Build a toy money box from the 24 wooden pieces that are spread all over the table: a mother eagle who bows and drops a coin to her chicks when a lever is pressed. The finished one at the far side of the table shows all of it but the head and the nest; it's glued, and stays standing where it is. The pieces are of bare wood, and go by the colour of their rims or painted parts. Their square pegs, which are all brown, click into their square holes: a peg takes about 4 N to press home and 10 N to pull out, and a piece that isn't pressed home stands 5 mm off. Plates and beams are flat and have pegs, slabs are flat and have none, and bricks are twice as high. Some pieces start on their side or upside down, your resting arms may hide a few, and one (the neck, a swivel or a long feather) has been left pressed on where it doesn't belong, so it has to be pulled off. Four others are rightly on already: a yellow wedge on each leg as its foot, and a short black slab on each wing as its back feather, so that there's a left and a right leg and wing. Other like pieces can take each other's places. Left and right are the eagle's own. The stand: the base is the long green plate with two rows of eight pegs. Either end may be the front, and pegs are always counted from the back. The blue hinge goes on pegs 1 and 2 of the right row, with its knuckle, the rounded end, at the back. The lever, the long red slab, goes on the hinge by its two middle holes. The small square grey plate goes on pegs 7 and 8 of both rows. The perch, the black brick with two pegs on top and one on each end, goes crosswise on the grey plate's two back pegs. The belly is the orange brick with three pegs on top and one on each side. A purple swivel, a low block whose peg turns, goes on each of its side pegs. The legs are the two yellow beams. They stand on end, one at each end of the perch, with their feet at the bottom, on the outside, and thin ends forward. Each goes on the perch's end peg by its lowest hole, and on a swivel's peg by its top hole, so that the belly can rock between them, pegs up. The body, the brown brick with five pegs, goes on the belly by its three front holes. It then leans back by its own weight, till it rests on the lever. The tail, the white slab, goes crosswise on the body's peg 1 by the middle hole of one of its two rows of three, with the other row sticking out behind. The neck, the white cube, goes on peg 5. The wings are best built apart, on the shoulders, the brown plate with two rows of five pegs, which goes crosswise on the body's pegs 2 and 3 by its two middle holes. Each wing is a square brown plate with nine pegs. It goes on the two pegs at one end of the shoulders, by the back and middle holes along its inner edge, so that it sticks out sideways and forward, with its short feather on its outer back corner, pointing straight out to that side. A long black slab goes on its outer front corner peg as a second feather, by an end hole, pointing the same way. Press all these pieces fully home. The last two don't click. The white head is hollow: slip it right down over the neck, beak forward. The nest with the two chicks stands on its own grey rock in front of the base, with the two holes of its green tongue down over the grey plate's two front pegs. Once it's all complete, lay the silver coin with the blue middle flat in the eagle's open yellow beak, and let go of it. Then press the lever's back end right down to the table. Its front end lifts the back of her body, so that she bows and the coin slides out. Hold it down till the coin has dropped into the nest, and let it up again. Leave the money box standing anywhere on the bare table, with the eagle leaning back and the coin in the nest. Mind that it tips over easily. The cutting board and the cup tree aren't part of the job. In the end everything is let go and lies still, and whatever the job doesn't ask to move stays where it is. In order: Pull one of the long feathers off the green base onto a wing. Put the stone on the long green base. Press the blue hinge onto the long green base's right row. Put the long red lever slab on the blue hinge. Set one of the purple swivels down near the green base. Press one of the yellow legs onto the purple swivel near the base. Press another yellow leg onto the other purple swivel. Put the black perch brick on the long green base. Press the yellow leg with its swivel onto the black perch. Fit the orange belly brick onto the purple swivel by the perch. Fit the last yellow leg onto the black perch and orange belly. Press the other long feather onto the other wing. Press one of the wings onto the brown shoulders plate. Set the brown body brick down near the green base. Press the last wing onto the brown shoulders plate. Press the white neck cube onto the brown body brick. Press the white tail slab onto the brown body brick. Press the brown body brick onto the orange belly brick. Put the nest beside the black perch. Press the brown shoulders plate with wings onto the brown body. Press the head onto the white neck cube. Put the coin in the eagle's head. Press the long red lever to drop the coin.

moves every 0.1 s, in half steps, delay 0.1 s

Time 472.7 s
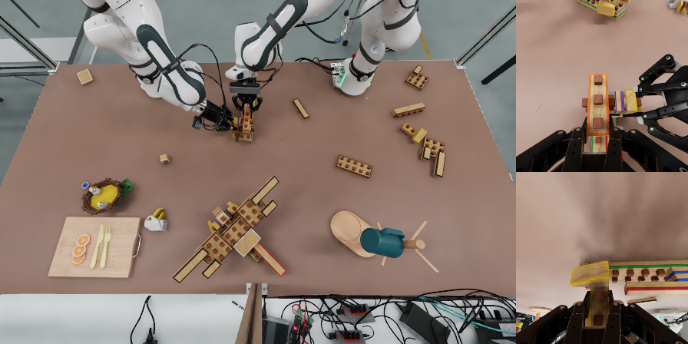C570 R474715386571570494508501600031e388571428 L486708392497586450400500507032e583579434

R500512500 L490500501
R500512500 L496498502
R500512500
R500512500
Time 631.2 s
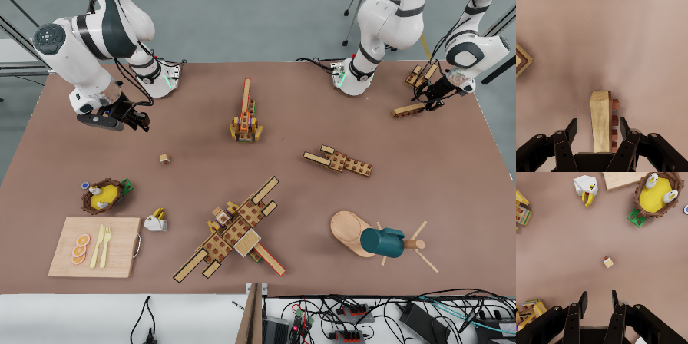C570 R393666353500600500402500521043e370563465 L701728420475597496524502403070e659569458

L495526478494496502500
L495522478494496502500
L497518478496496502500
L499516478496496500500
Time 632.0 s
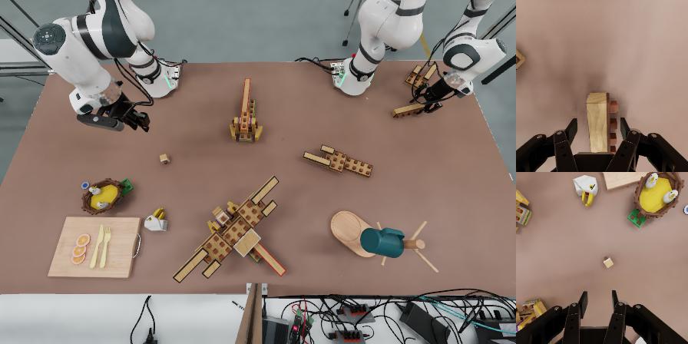C570 R393666353500600500402500521043e370563465 L700731419476597496524502403070e662570460

L501506490
L504500494
L508496500
L508496502
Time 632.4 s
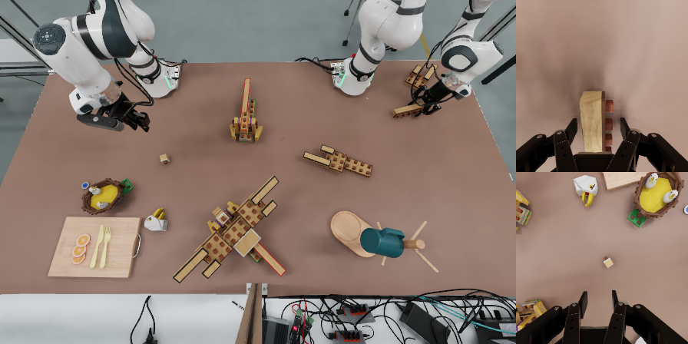C570 R393666353500600500402500521043e370563465 L699732417474596493526500403070e665572462

L504496504
L500496506
L498498506
L498498506
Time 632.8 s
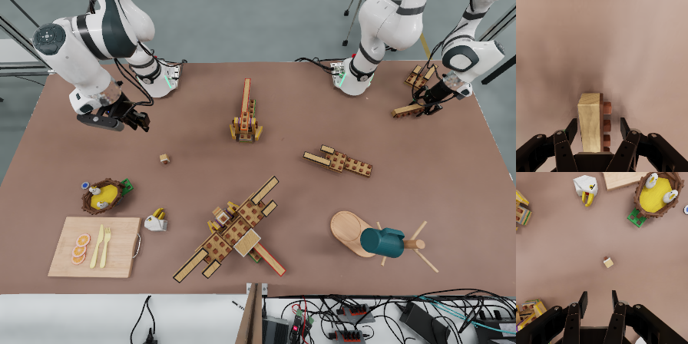C570 R393666353500600500402500521043e370563465 L700732416475597493526499403070e665572462

L498498506
L498498506
L498498506
L498498506
L500498506
L500498504
L502498504
L502498504
hold
L500498502500500500460
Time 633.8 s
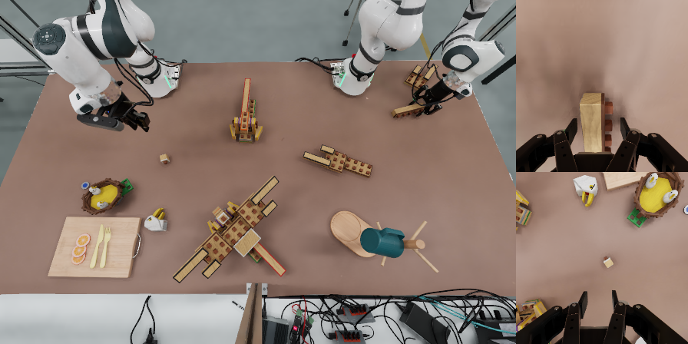C570 R393666353500600500402500521043e370563465 L700732417475597493526500403070e665572462

L498500500500500500460
L498500498498500500460
L496500498498500500460
L496500498498500500460
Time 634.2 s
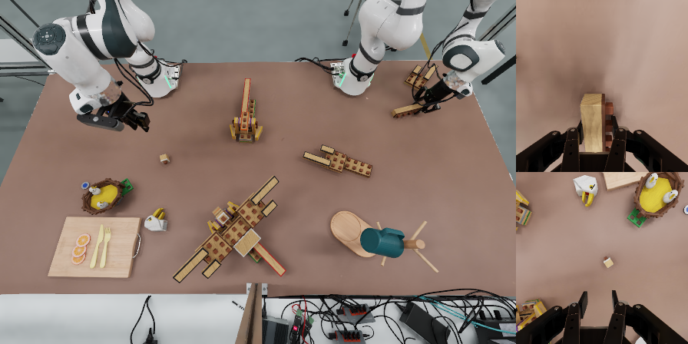C570 R393666353500600500402500521043e370563465 L701732417475597494526500403044e664571462

L498500500498500500460
L498500500498500500460
hold
hold
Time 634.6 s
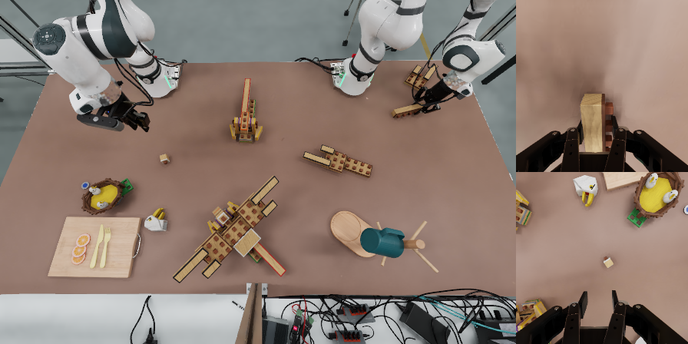C570 R393666353500600500402500521043e370563465 L700732417475597494525500403044e664571462

hold
hold
hold
hold
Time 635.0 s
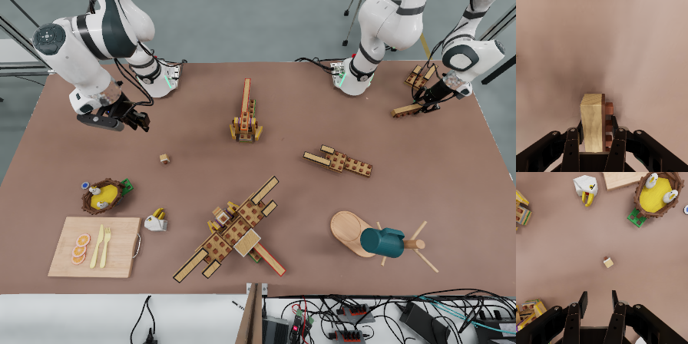C570 R393666353500600500402500521043e370563465 L700732417475597494526500403044e664571462

hold
hold
hold
hold
R516480507500502496510 L500494500
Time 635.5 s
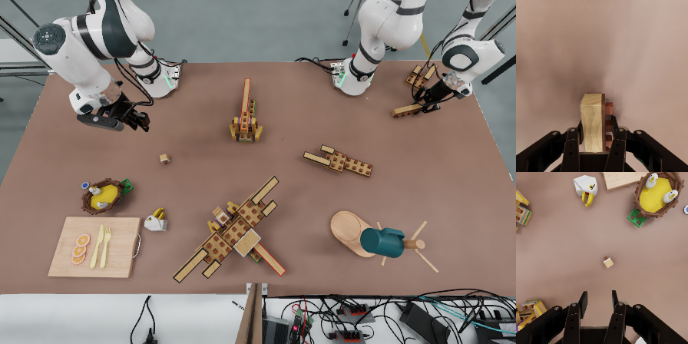C570 R393666353500600500402500521043e370563465 L700732417475597493525499403044e664571462

R531462514502504494511 L500488500
R551442523503508490510 L500480502
R563428529503510486500 L500472506
R566422533503510486500 L499468510
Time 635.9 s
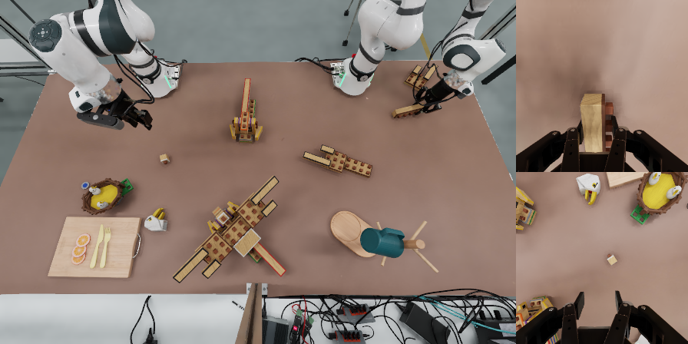C570 R397663354504600502403503524054e370563466 L701730416475596491526497403044e662570462

R568422540503510486500 L492462508506504502490
R570426542503510486500 L486458503506506502490
R574430544503510486500 L480454499506508502490
R556448537503508488500 L484464505508508502490
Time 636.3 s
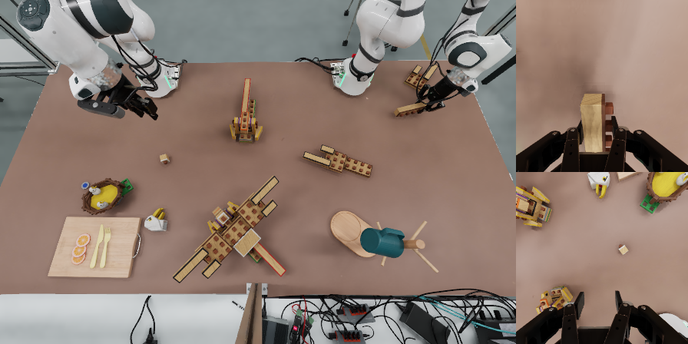C570 R407652358511599504405509529054e370563469 L699725413474596488526495404044e655567456

R558456537503508488500 L470466500510514503490
R564462539505510488500 L458464490510520505490
R576462544505512486500 L450456469506526506490
R562468537505508490500 L464458468506524504490
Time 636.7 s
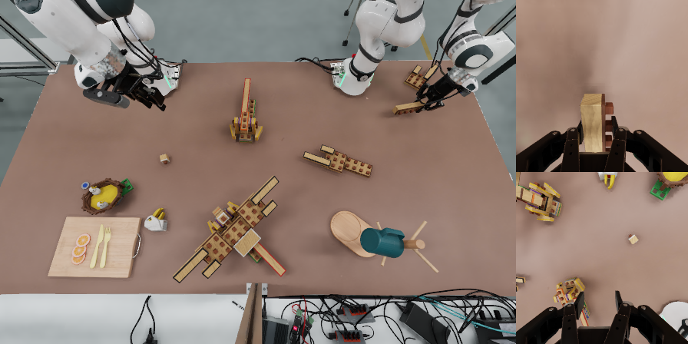C570 R417646362517598506407514533054e369564471 L693721412470595489521496402044e641565439

R564474539503508490500 L460456456500524506490
R568480542505510488500 L453456445495524510490
R578482546505512486500 L441454435489526513490
R562486539505510490500 L451458441491520512490
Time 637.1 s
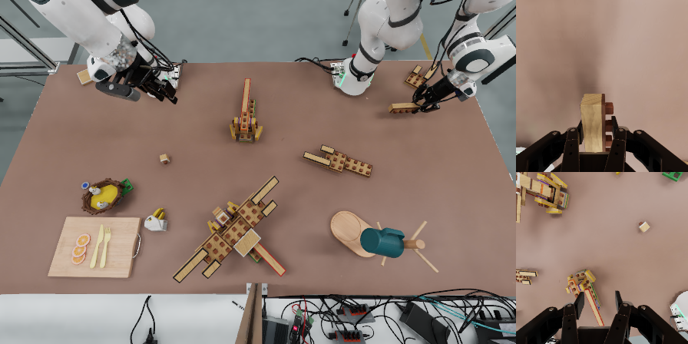C570 R428643367523597508409518537054e369564472 L685717408467594495508498400044e628567429

R564488537503508490500 L447458439491522512490e440506491
R570490538503510488500 L441456439491524512490
R580492540503512486500 L431454434491526514490
R564494531501510488500 L445458443493522510490
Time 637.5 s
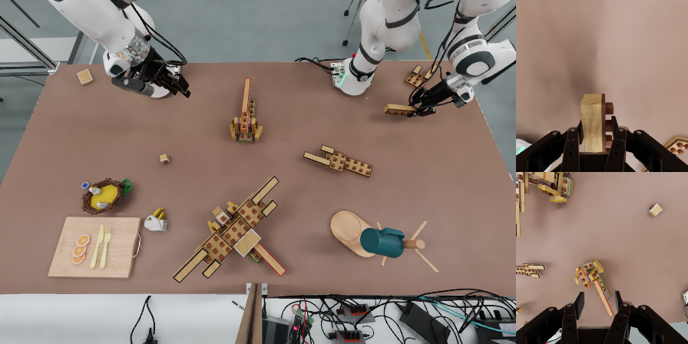C570 R439642372529595511412522541054e369564473 L676714401460592496498494400044e621568427

R566496531503510488500 L441458445493522510490
R570498532503510488500 L435456443491524512490
R578500536505512486500 L425454440491526516490
R565504529503510490500 L439458447491522514490
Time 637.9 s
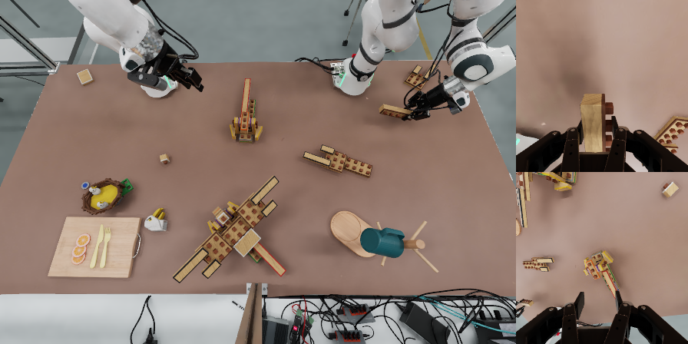C570 R450641377534593513415525545054e370564474 L667711394456590498487492401044e614569427

R569508530503510488500 L435458447491522514490
R573510528505512488500 L429456448491522514490e463504512
R581514530507512486500 L417454446491524516490e461504514
R565516525507510488500 L432458452493520514490
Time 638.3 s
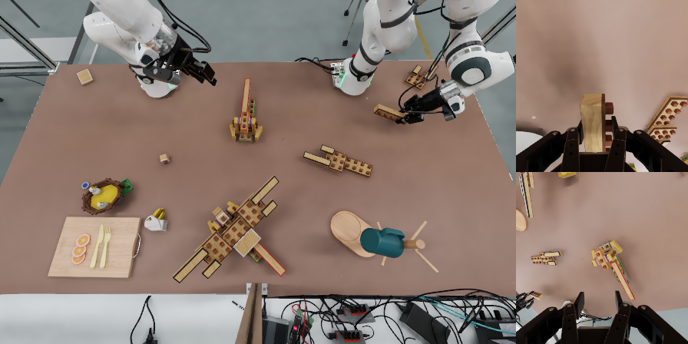C570 R461640383540591514418529550054e370564474 L657708388450587500477487404044e610569428

R569520526507510488500 L430458454495522514490
R573522526507512488500 L424456454493524514490
R583524528509512486500 L412454451493526518490e473502517
R567524523507510490500 L424460458493522514490
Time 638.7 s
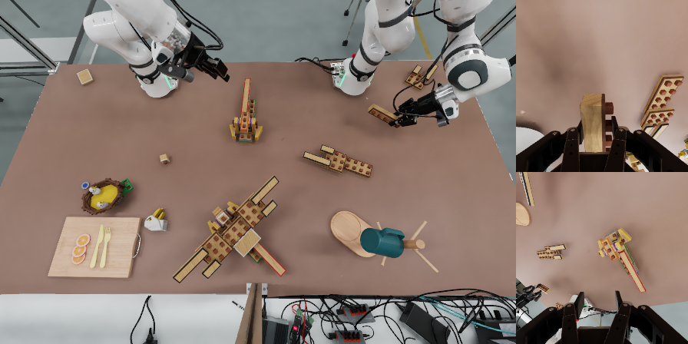C570 R472641387546588515422531554054e371564473 L647705384446584504468483407044e606570429

R563532521507510490500 L422460460495522514490
R561536519509510488500 L418460462495524514490
R567542519509510488500 L406456461495526516490
R553540517507508490500 L422460466495522514490
